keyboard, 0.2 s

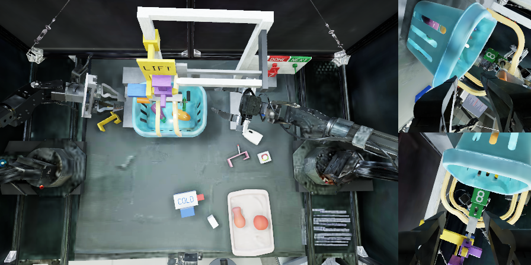R 82 691 194, -91 33 26, -17 28 -94, 49. L -225 730 195, 89 45 2, 39 -79 47, 30. Camera 899, 3 99 14, 100 -3 0

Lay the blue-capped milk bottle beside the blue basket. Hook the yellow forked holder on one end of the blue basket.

R> d21 f13 w1 i4 e3 l11 z10 L> a13 f17 w1 k1 q1 j11
